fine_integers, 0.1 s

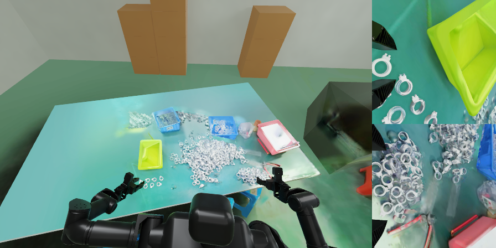R 406 -436 127, 67 6 -74, 9 -100 0, 94. L 364 456 21, 65 -30 -70, -42 -91 0, 45. Camera -60 77 1196, 66 4 -75, 6 -100 0
40602,-43621,12716,-28994,-1265,-11139,9440,36446,45586,2061,26872,-5966,11247,4518

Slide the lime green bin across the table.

40598,-43612,12709,-29010,-1275,-11128,9440,36352,45576,2095,26862,-6022,11214,5200
